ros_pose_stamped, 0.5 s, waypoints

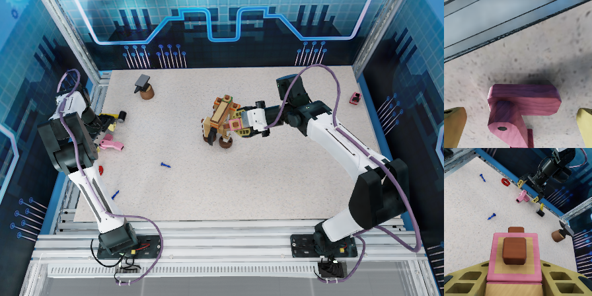R 299 -35 256, 6 92 -39, 81 19 56, 31. L 392 460 33, 0 -2 -100, 93 -37 0, 92. Camera -165 -2 933, 49 1 -87, -1 -100 -2
right_pose: {position: {x: 0.2991, y: -0.0350, z: 0.2557}, orientation: {x: -0.392, y: -0.735, z: -0.502, w: 0.231}}
right_gripper: {position: 0.0310}
left_pose: {position: {x: 0.3916, y: 0.4595, z: 0.0331}, orientation: {x: 0.828, y: 0.561, z: -0.008, w: 0.008}}
left_gripper: {position: 0.0919}

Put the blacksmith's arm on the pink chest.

right_pose: {position: {x: 0.2990, y: -0.0351, z: 0.2556}, orientation: {x: -0.393, y: -0.735, z: -0.502, w: 0.231}}
right_gripper: {position: 0.0174}
left_pose: {position: {x: 0.3922, y: 0.4590, z: 0.0176}, orientation: {x: 0.828, y: 0.560, z: -0.011, w: 0.008}}
left_gripper: {position: 0.0926}
